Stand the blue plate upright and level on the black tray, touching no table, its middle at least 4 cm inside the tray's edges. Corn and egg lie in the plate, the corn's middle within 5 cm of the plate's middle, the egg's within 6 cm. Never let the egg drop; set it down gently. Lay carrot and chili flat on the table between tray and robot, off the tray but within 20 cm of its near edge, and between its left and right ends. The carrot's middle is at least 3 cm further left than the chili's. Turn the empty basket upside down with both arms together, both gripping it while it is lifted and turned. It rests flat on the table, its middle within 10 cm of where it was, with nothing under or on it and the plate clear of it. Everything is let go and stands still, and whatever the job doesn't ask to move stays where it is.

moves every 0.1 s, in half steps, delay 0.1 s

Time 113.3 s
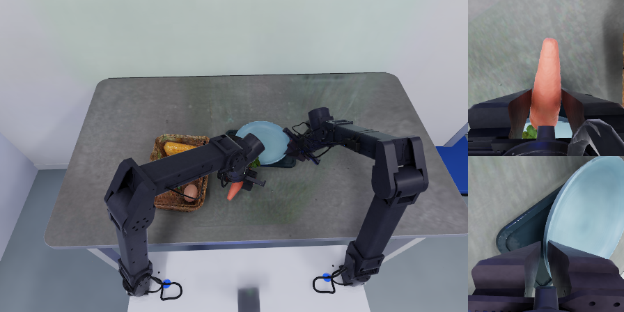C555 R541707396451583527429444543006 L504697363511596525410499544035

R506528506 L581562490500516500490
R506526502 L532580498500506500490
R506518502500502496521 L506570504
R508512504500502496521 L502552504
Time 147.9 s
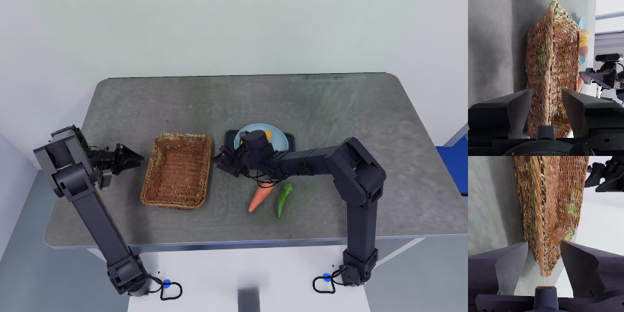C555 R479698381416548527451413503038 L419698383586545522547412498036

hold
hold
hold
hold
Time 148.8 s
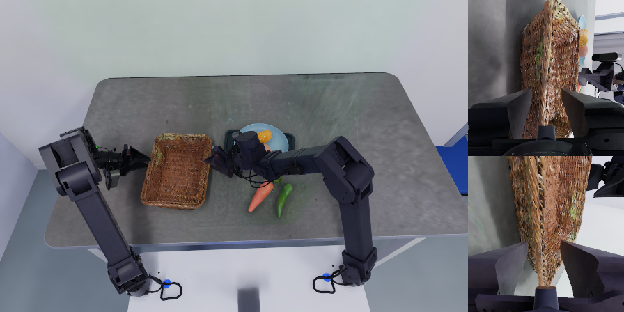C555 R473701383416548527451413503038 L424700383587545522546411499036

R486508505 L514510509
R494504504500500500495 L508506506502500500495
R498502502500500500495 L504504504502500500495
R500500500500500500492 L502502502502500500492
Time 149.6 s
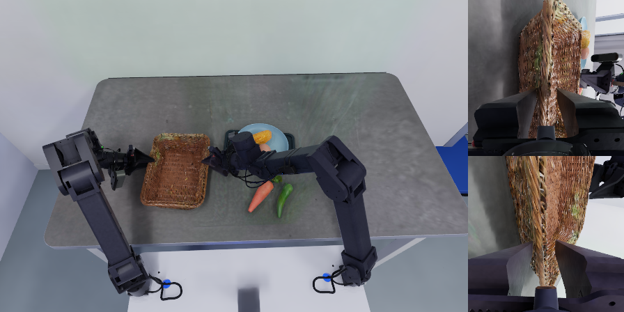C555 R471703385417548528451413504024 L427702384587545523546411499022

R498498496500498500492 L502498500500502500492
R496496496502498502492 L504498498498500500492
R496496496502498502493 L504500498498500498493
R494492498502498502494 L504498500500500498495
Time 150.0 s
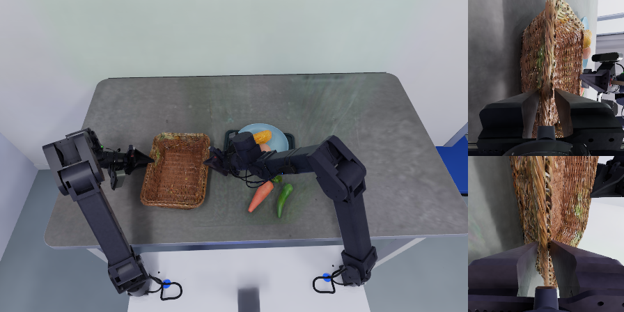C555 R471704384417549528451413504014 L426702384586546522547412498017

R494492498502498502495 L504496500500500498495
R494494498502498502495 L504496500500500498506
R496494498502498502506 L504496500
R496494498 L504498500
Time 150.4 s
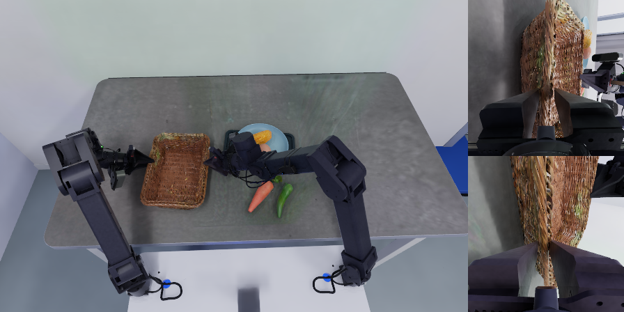C555 R471704384417549528451413504013 L426702384586546522547412498017

R496494498 L504498500
R496494498 L504496500
R496494498 L504496500
R496494498 L504498500
R496494498 L504498500
R496494498 L504498500
R496494498 L502498500
R496496498 L502498500
R496496498 L504498500
R496494498 L502498500
R496494498
R496496498 L504498500
R500480498 L500482500
R502464498502498500500 L496466500502502498500
R502438496512492497500 L498440500512506501500
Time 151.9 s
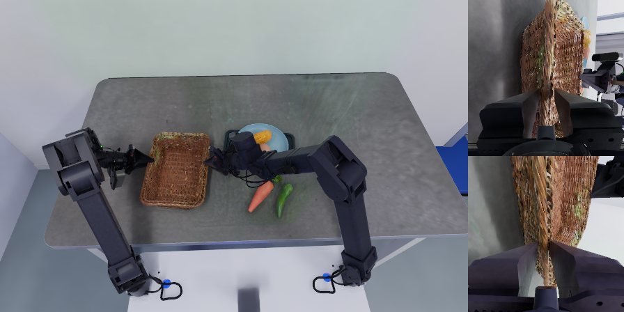C555 R471702384417548528451413503013 L426700384586545522547412498017

R502424496522486493500 L498424498524510505500
R500426494533482490500 L496424494534514508500
R500438490539480486500 L496434492542518510500
R501448488545478484500 L496448490547520514500
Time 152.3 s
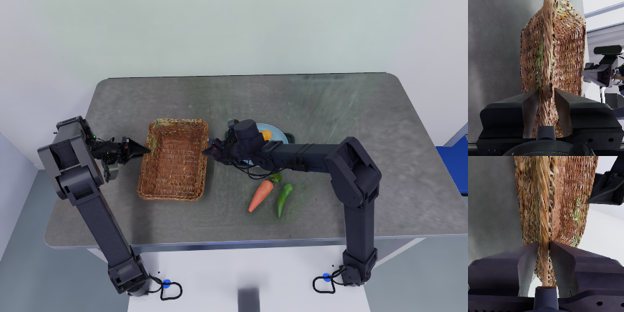C555 R471687385416546529449416484013 L426686384587543524548414480016

R500450490551478482500 L497450488553520517500
R500452490559476483500 L497454488561520517500
R501460484565474481500 L495458488567520517500
R501474482569472479500 L495470488573518520500
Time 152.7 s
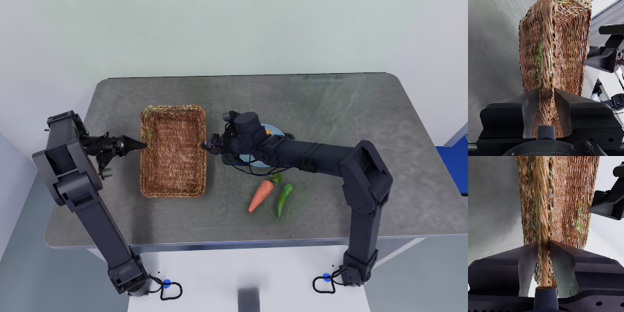C555 R472676384416542534446432450013 L427676382587540529549430448016

R501486480571470479500 L495478488577518522500
R501490480575468478500 L494474490583518524500
R501484480579466476500 L496466490589518524500
R501496482583464474500 L494476492593520527500
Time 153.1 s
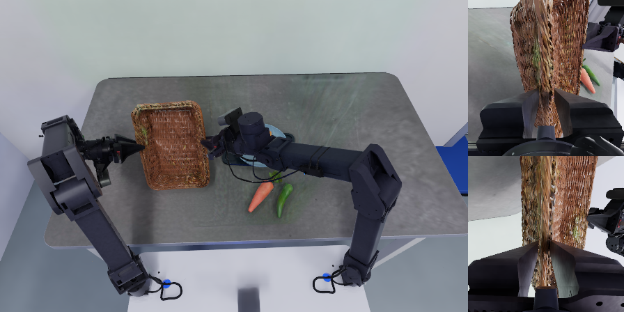C555 R472668384414534538452470417013 L427671379587534536547466418016

R501516478583462474500 L494490492595522529500
R501548476584462470500 L494514492595520533500
R501562478584464470500 L494526492597520533500
R501578480586466470500 L494542496598520539500
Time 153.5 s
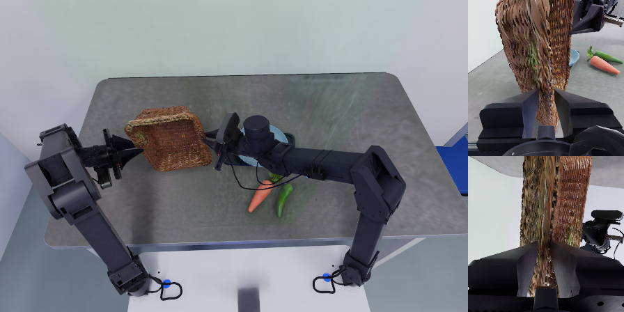C555 R473666383411522539467527410015 L427671377587525542538520410017

R501590480584468468500 L494552498598518539500
R501598480580472468506 L494558500596516541500
R499598482578474468500 L494562500592516542500
R499594484572476469500 L494560500586516544500
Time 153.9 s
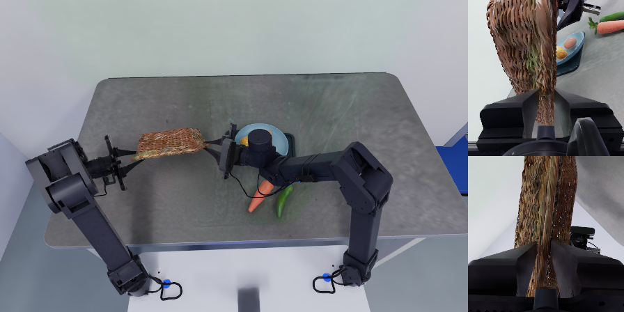C555 R473676383408515537487576437015 L427680377587516546523571433016

R499582486567478471500 L496562498580516544500
R499566486561482475500 L498556496572516544500
R499562486555484475500 L500554492564518545500
R501552488545488476500 L502544490554518543500
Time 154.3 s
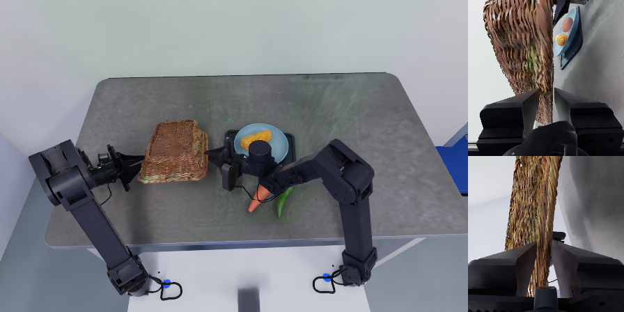C555 R473687383407512535504597476016 L425687378586510550506595471017

R500546490537490478500 L503540488544516538500
R500540492517492485500 L505538486525516527500
R500542492498496490500 L505540486507514518500
R500538492476500499500 L507536484486512507500
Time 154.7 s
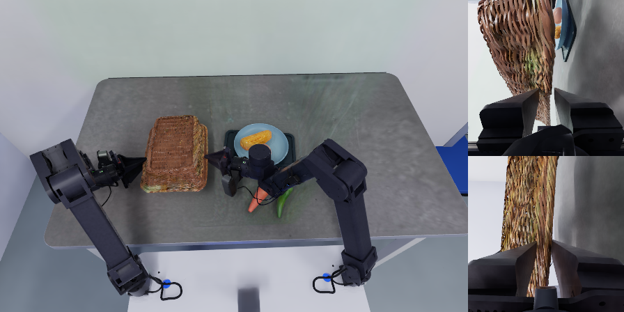C555 R473691382407512534512599498016 L425691379585509551494600492017

R500532492460502506500 L507532482470508499500
R500532490445504509500 L507534482458506490500
R501532488439504511500 L507534482455506488500
R499532488449502510500 L507532484462508492500
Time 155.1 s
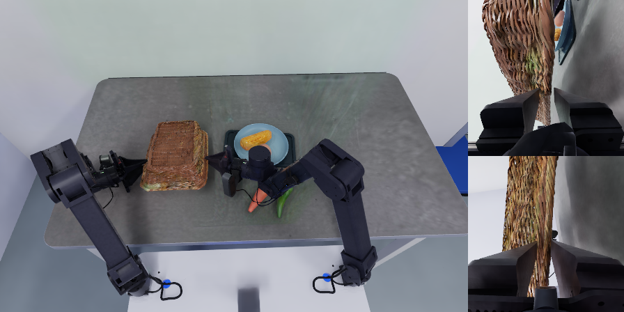C555 R473693382407512533506598479015 L425693379585509551504597475016

R498530490460502506500 L507532484470508497500
R498526490474500503500 L507528486484510503500
R498520490484500499500 L507524486494510510500
R498520490488498497500 L507522486497512512500
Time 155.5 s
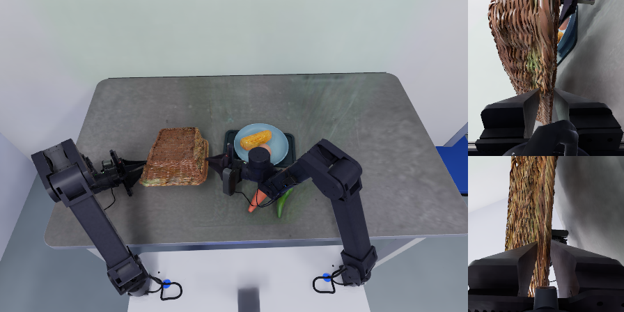C555 R473694382407513533499593463014 L425694378586509551514591461015

R498520490490498496500 L505522486499512512500
R498520490490498496500 L505520486499512512500
R498520492490498496500 L507522484499512514500
R498518492492498496500 L505518486499510512500
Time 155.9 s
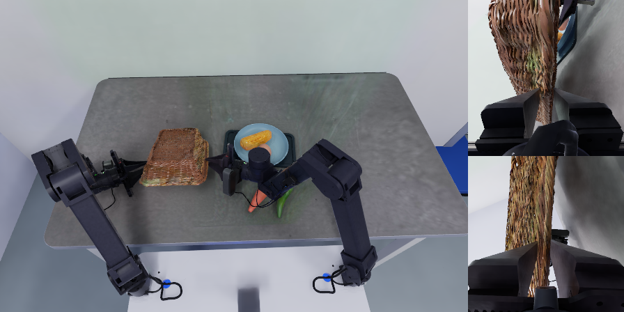C555 R473695382407513533499592461014 L425695378586510550513591460015

R498514492494498498500 L505516488500510510500
R498510494 L505514488500508508500
R498510494 L504514490500508508500
R498510494 L504514490498508508500
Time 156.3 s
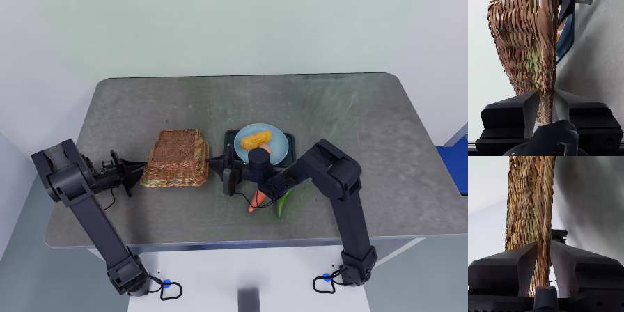C555 R473696382407514533500592460014 L425695378586511549511591460015

R498508494 L504512490498508508500
R498508494 L504512490498508508500
R498506494 L504510490500506506500
R498506494 L504510492500506506500
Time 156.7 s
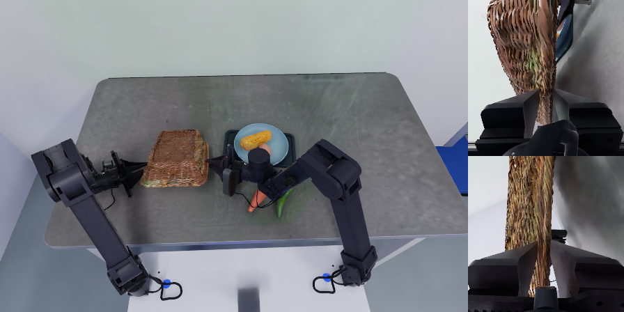C555 R473696382407514533500591459014 L426696378586511549511591460015

R498506496 L504510492500506506500
R498504496 L504510492500506506500
R498504496 L504510492500506506500
R498504496 L504510492500506506500
R498506494 L504510492500506506500
R498504496 L504510492500506506500
R498504496 L504510492500506506500
R498504496 L504508492500506506500
R498504496 L504510492500506506500
R502504504500498498516 L500508500502506508514
R503504512502498496516 L496508508504506508514
R503504516508498494528 L495504514510504508527
R507510524512504491519 L493498514514500507520
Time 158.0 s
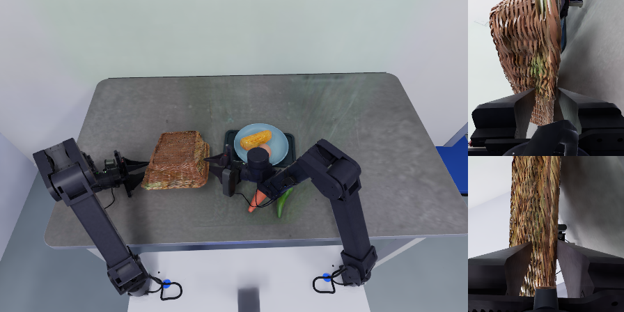C555 R472695380405513529501592461032 L427697378588515544505591460032

R511514527515506489528 L491498512517498511528
R511514527515508489519 L489498512521498511520
R511516525515508485528 L489498512521498515528
R511520525515508483519 L492500510519498515520
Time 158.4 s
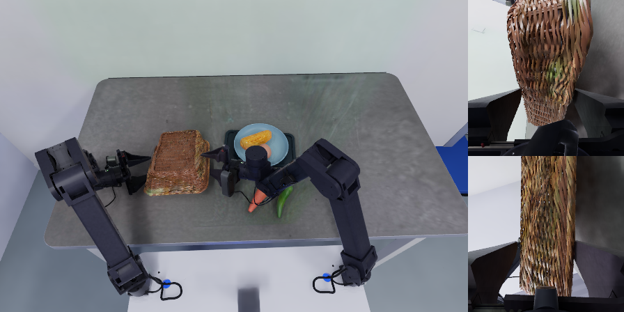C555 R470695381405514527506596471068 L428697379589516543499594467068

R509526524517506473515 L494508508521500525515
R507528524520506465506 L496516506518500533506
R507538520518504457500 L496524508516502541500
R509546518516504453500 L494528510514504543500
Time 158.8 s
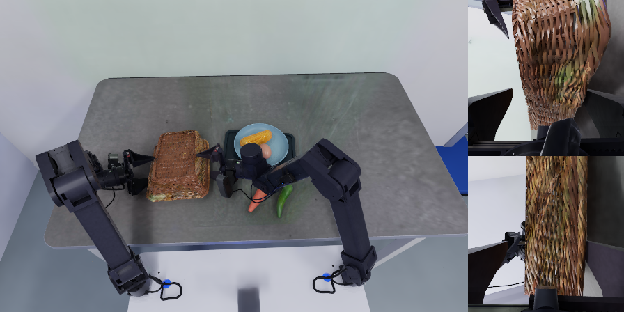C555 R468697380407524526520596483087 L430700378586528542481595476087

R527544519514504459500 L480522507512504537500
R543536522512504467500 L464514506513504529500
R555526527511506475500 L452506504515502521500
R559520527511506481500 L450502504515502515500
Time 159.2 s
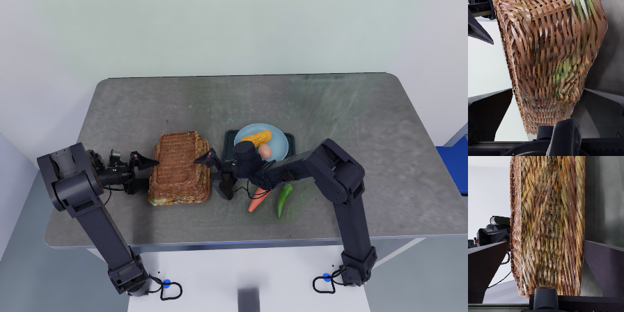C555 R469702379412540524540592493087 L429704377581544539460590482087

R549516526507508486500 L460498504512500509500
R539512524502508490500 L468494504510498504500
R535498520500508492500 L472482505508498502500
R537492520498508492500 L470472507506496500500
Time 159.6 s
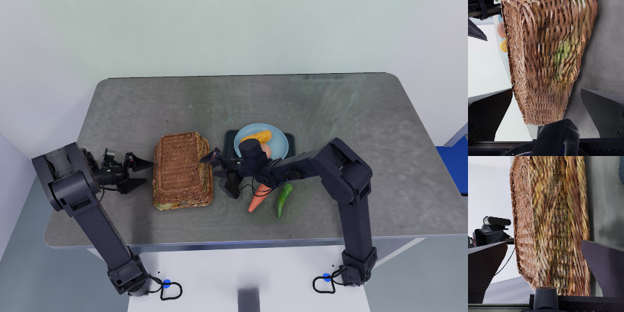C555 R474701380413542525543590498087 L424704377580546539456589486087

R543468518496510492500 L466446504506496500500
R547450516496510492500 L462424500506496500500
R553432513496510492500 L458406496506496502500
R556430511496508492500 L458402490504496500500
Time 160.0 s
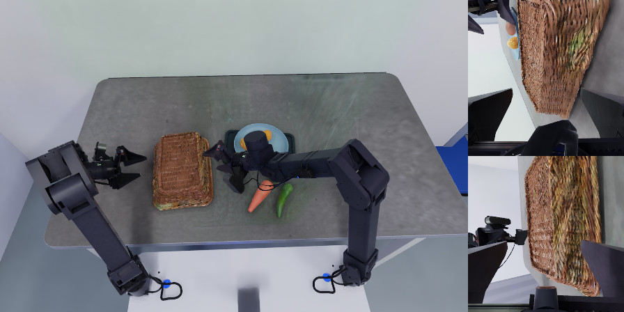C555 R477690380413542526543590498087 L420693377580545539456589486087

R552444510496508492500 L463418488
R546462510496510492500 L469434488
R538486510494510490500 L476458495
R531496516494510492500 L478472499506496502500
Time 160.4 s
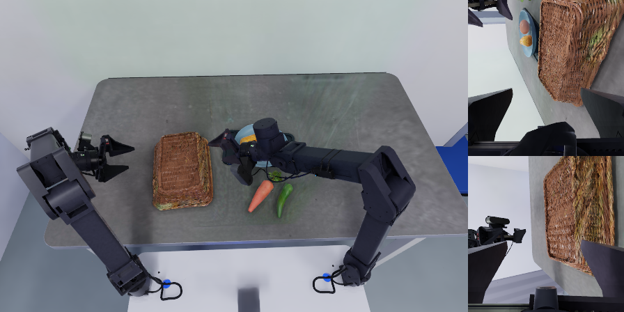C555 R482676378413542525543590499087 L416679375580545539457589486087

R527508519496510492500 L482486501506496502500
R523514519496510492500 L482492503506496502500
R521514519498510492500 L484494505506496502500
R521514519498510494500 L484494505506496502500
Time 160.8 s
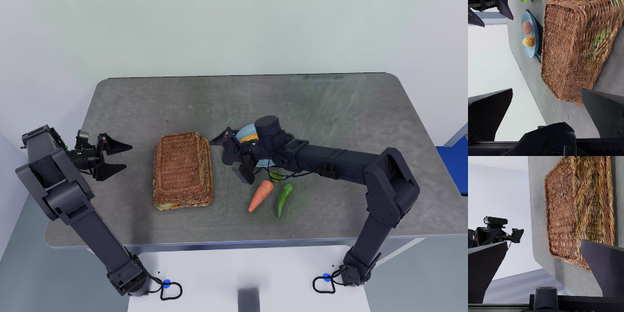C555 R483675378413543525543590498087 L415677374581545539457589486087

R521514519498510494500 L484496505506496502500
R521514519498510494500 L484496505506496502500
R519512515498508494500 L488498505504496502500
R512510509498506496500 L492498504
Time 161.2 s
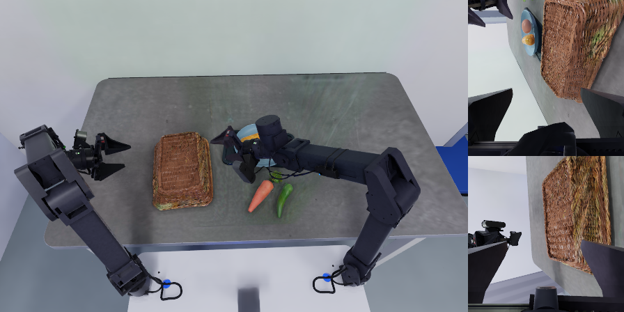C555 R485676380414544527545589496087 L414677374580545540456589487087

R506506504 L496498504
R504504502
R502500502
hold
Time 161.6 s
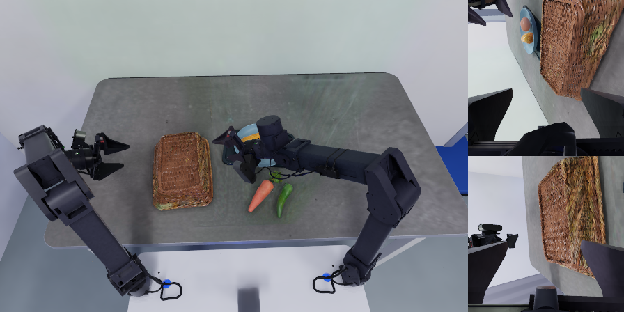C555 R486677380415545528546589495087 L413677375579545541456589487087

hold
hold
hold
hold
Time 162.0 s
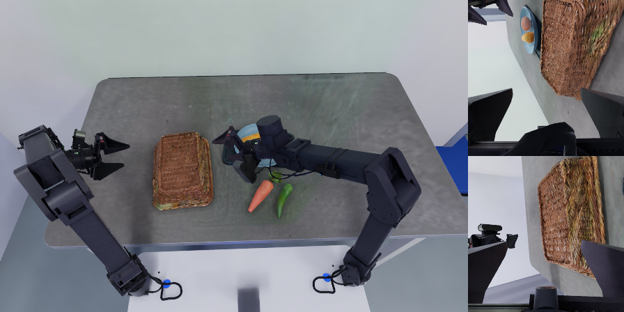C555 R486677380415545528546589495087 L413677375579545541456589487087

hold
hold
hold
hold
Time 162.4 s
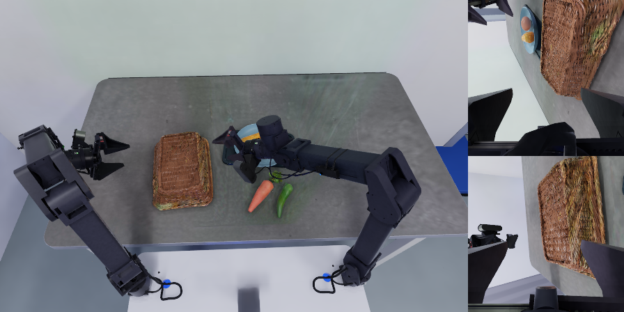C555 R486677380415545528546589495087 L413677375579545541456589487087

hold
hold
hold
hold
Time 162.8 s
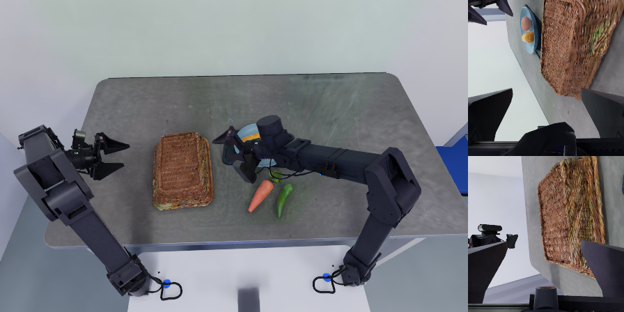C555 R486677380415545528546589495087 L413677375579545541456589487087

done
